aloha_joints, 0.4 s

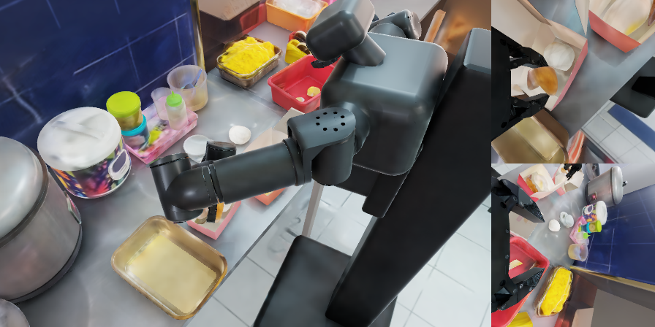R joints 33 -8 -60 -138 -5 39 75, 273 -442 302, 77 32 -56, 39 -92 2, 103. L joints -86 42 -133 -118 -25 29 -58, 333 191 66, 12 15 -98, -48 87 7, 60. Camera -77 706 1132, 30 -55 -78, -88 -47 0
[-1.510, 0.741, -2.313, -2.065, -0.438, 0.501, -1.004, 0.58, 0.574, -0.138, -1.046, -2.409, -0.095, 0.684, 1.312, 1.00]

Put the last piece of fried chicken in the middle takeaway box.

[-1.470, 0.716, -2.317, -2.016, -0.440, 0.501, -0.974, 0.53, 0.574, -0.138, -1.046, -2.409, -0.095, 0.684, 1.312, 1.00]
